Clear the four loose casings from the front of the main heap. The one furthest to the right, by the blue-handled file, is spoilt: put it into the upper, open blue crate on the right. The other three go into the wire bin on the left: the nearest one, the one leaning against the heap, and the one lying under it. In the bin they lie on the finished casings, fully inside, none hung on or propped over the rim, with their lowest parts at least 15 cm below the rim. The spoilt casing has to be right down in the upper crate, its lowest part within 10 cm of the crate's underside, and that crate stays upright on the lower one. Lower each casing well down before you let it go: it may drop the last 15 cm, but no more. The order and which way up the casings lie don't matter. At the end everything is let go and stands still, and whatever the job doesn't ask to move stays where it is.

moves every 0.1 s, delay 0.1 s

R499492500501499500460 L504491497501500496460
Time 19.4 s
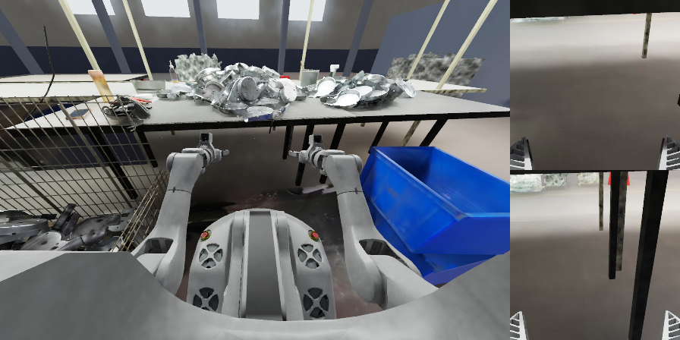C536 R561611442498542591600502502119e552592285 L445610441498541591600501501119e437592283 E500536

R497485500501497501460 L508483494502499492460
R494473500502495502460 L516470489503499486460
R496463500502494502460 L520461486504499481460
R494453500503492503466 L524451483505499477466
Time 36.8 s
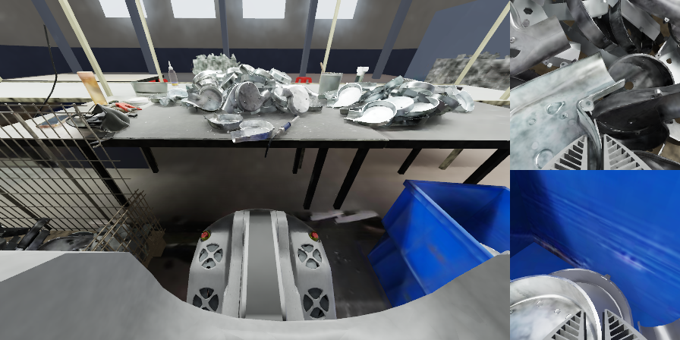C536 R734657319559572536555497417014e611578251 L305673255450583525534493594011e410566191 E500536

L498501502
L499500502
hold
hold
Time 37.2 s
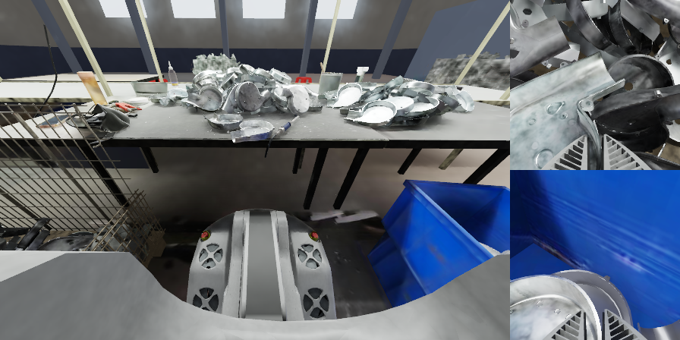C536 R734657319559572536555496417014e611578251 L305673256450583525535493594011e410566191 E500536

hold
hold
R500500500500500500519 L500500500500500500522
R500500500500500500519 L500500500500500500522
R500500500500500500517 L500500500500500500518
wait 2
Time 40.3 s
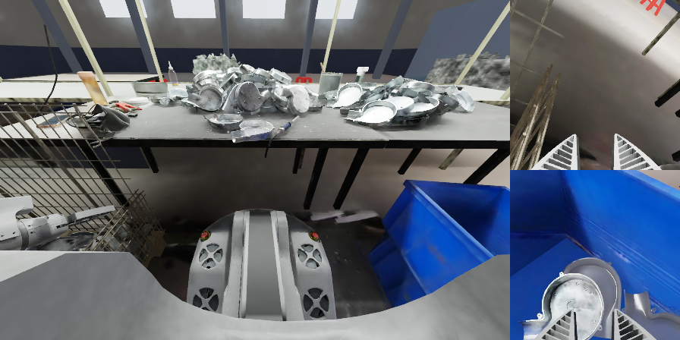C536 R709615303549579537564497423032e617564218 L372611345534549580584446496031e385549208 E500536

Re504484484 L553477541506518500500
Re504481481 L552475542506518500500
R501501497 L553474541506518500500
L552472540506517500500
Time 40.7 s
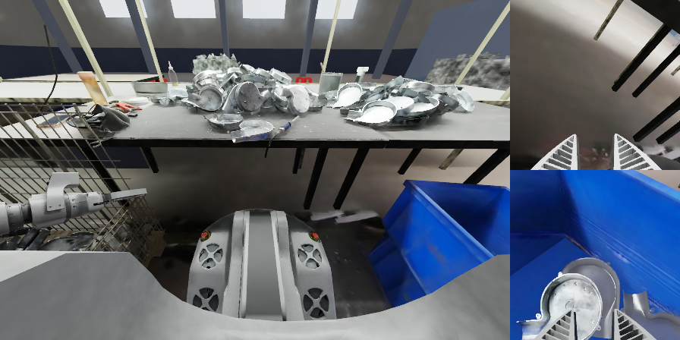C536 R709616303549579537563497423032e618560215 L395604361555543572579447471031e379546224 E500536

L555468535506517501500
Re503486488 L557464532506518502500
Re503485488 L559462524505518504500e496488541
R501501498 L558459520505517506500e498488537
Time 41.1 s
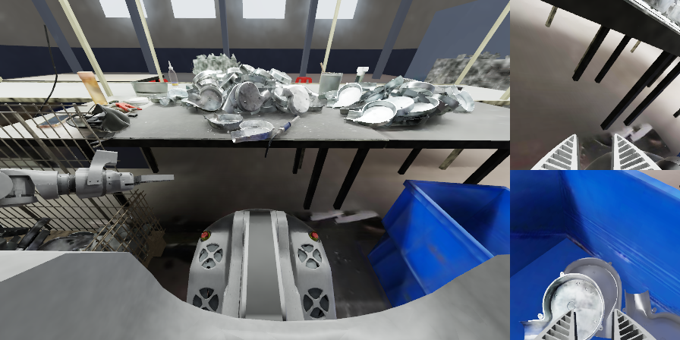C536 R709615303549579537563497423032e619558213 L419595372570542558571451450031e376541242 E500536

L562458513506516507500
L561456510507516508500
L562457507508515508500
L558452509510513509500e503495529
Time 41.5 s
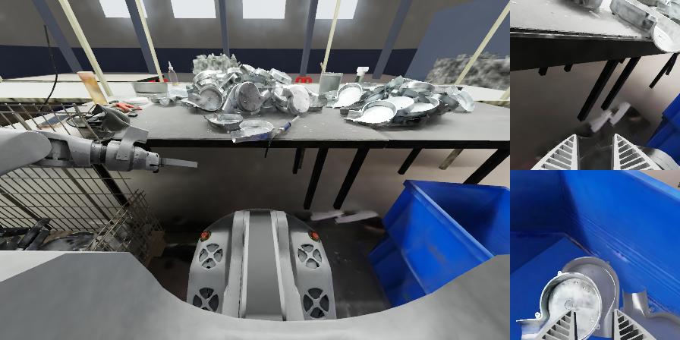C536 R708616303549579537563497423032e619557212 L444582376577546544562462432031e376536255 E500536

Re501493494 L558450509513512509500e504504527
Re501493494 L559446510516511509500
L558447509517510509500
L557448508518509509500
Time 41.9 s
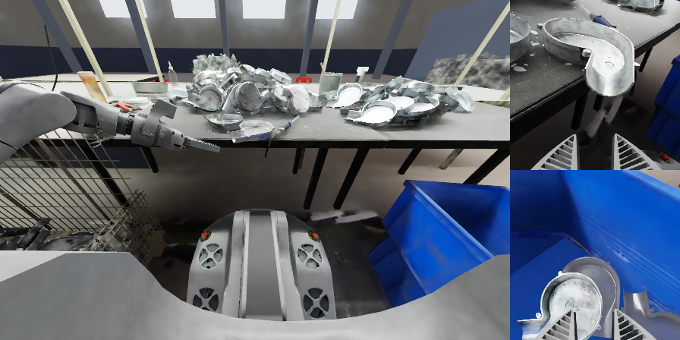C536 R708616304549579537563497423032e619555211 L467566379577550541554483418031e377534266 E500536

L551451507517508508500
L547454506515508508500
L535464505511506506500
L526469504509505504500
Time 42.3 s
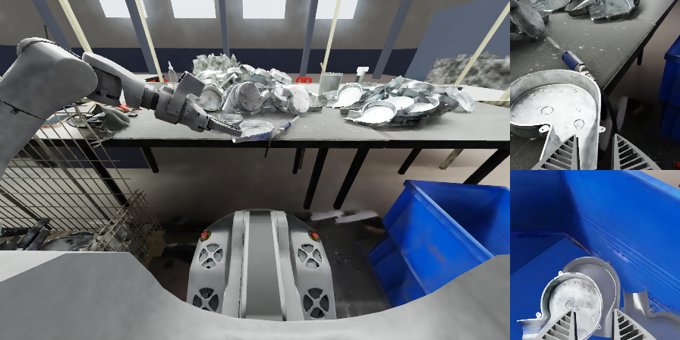C536 R708616304549579537563497423032e619555211 L485551382575550542546505411031e380532277 E500536

L513485501505502502500
L505493499
L501499498
L502501498
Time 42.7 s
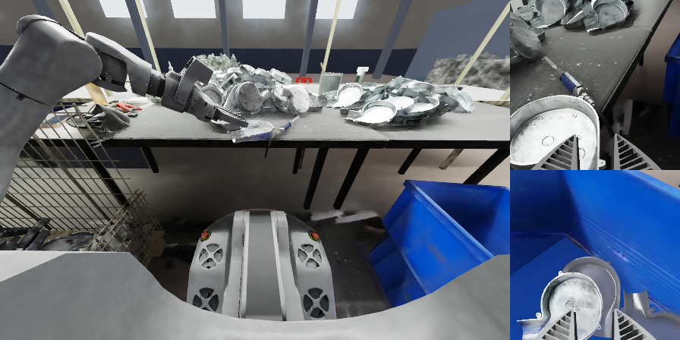C536 R708616304549579537563497423032e619555211 L487546383575550544545511411031e381531281 E500536

L502501498
L502501498
L501501498
L501501498
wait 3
L509505504
L517511507501501499500
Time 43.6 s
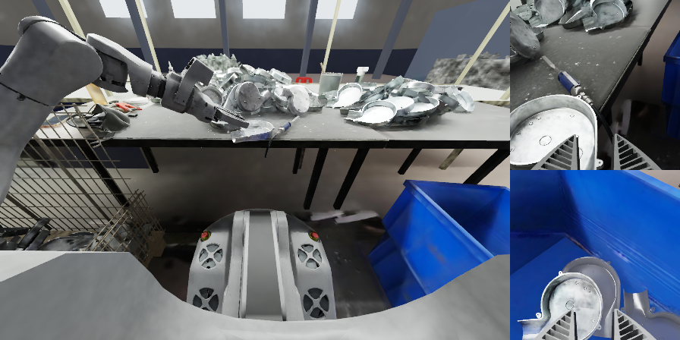C536 R708616304549579537563497423032e619555211 L489548382575550543544510411031e382532283 E500536

L528517513
L535523517503501498500
L532518516503501498500
L525517513
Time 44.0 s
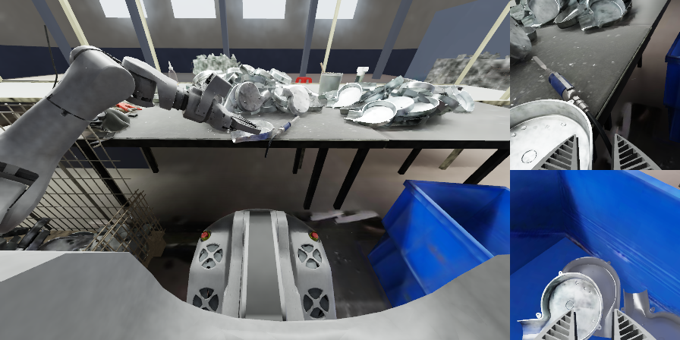C536 R708616304549579537563497423032e619555211 L501557387577548543543511410031e386538289 E500536

L517514511
L513511510
L511511509
L510512509
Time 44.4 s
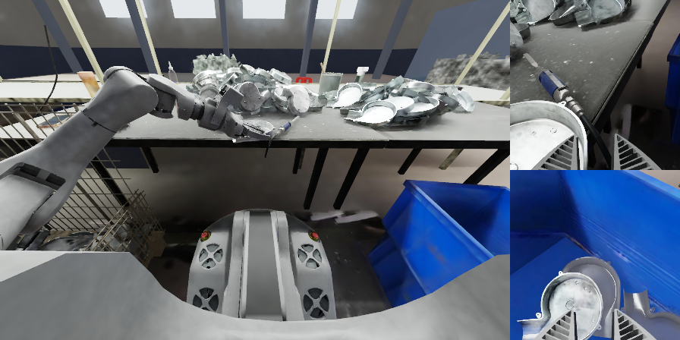C536 R708616304549579537563497423032e619555211 L507562391577548543543511410031e390541292 E500536

L505507506
L501502503
L500501502
L499501502
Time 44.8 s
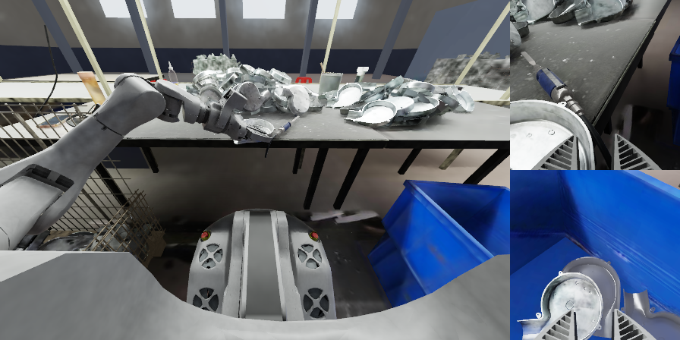C536 R708616304549579537563497423032e619555211 L509564392577547543543511410031e391542294 E500536

L499501502
L499501502
hold
hold
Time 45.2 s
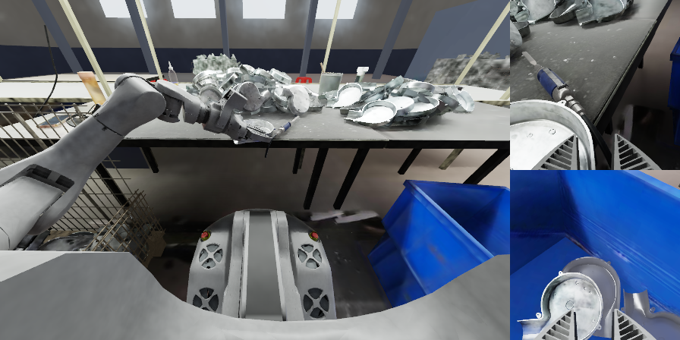C536 R708616304549579537563497423032e619555211 L509564392577547543543512411031e391542294 E500536

hold
hold
hold
L500500500501500500468
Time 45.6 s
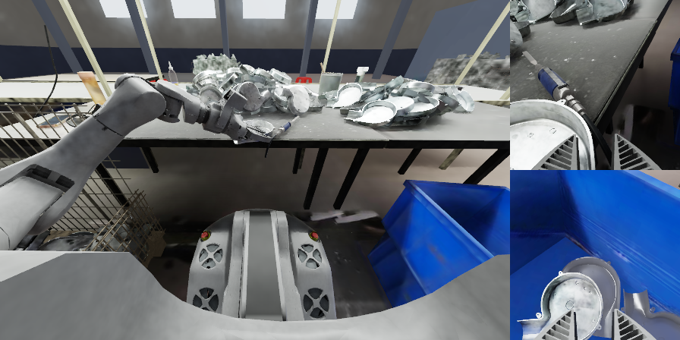C536 R708616304549579537563497423032e619555211 L509564392577547543543512411031e391543294 E500536

L500500500501500500468
L500499499500500500486
L500499499500500500490
L500499499500500500490
